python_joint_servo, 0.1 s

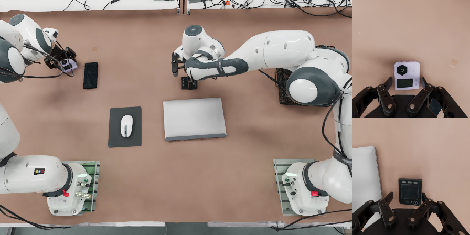R joints 28 52 22 -82 -17 126 -37, 490 -33 20, -12 -1 -99, 99 -1 -12, 88. L joints 3 37 9 -111 -21 147 -2, 611 642 16, 5 -10 -99, 46 -88 11, 88. Camera -48 35 1022, 32 1 -95, -1 -100 -1
right.servo_j([0.484, 0.911, 0.380, -1.438, -0.300, 2.201, -0.647])
right.gripper.move(0.088)
left.servo_j([0.060, 0.643, 0.160, -1.937, -0.364, 2.563, -0.033])
left.gripper.move(0.088)

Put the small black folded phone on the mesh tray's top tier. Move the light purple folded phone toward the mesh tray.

right.servo_j([0.492, 0.935, 0.371, -1.421, -0.312, 2.228, -0.644])
left.servo_j([0.065, 0.677, 0.156, -1.900, -0.366, 2.561, -0.033])
